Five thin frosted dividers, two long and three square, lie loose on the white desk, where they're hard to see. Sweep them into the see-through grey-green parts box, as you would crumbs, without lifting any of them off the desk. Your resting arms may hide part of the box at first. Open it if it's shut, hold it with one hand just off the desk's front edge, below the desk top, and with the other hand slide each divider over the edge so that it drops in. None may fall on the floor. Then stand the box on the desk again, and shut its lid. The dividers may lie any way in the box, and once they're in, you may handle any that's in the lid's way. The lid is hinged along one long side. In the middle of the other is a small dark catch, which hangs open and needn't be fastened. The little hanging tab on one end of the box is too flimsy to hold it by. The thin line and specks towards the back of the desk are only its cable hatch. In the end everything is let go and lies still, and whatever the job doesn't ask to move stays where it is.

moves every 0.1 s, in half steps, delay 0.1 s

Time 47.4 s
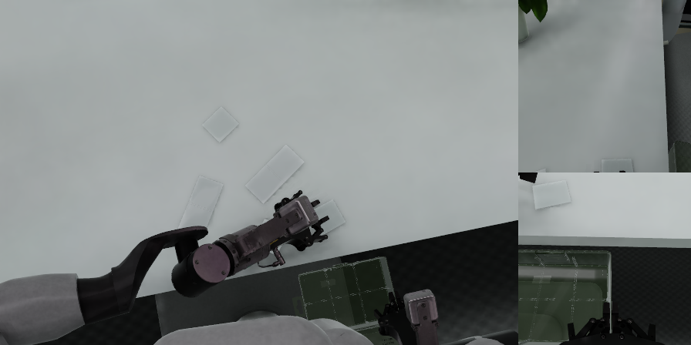C580 R561788245486571569598500521002e580675157 L528774282572558539549499413025e405719236

hold
hold
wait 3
R499500504 L504504503
R499500508 L507506505
R498500510e525504509 L508504503
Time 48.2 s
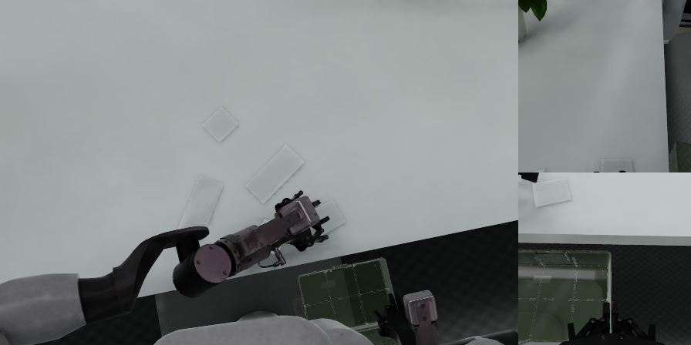C580 R561789245486571569598500521002e581675158 L528775282571558539549499413025e406720236

R498498512e530506512 L509506504
R494498511 L511508506
R496498511 L509504504
R499498508 L508504503
R499498504 L509506504
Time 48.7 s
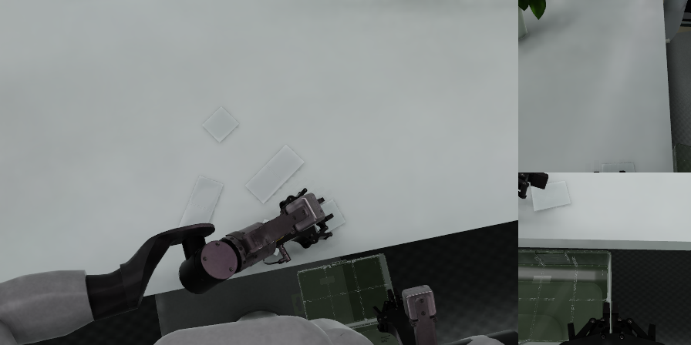C580 R560789247486571569598499521002e585676159 L530777283571558539549499413025e408721237

Re517502507 L509506504
Re519502508 L506506501
R497500504 L502508500
L500510498
L502510498
